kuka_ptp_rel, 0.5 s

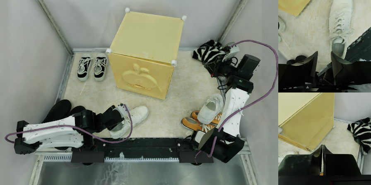R joints -29 66 68 -28 -52 -13, 332 -337 330, 86 43 -27, 40 -90 -16, 0. L joints -75 49 44 -56 -28 -11, 118 151 152, 58 -31 -76, -73 -61 -31, 37. Camera -172 -5 945, 49 2 -87, 0 -100 -2

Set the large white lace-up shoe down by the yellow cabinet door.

L: PTP_REL {A1 1.26, A2 0.26, A3 0.19, A4 -0.74, A5 -0.06, A6 -0.43}
L: GRIP(38.0)
